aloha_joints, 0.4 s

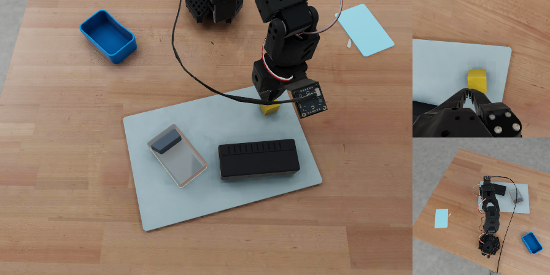R joints -25 9 13 63 88, 195 101 47, 10 4 -99, -35 94 0, 0. Camera 413 -6 469, -33 -1 -94, -2 100 -1
[-0.444, 0.149, 0.220, 1.096, 1.535, 0.00]

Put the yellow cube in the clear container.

[-0.407, 0.135, 0.228, 1.100, 1.584, 0.36]
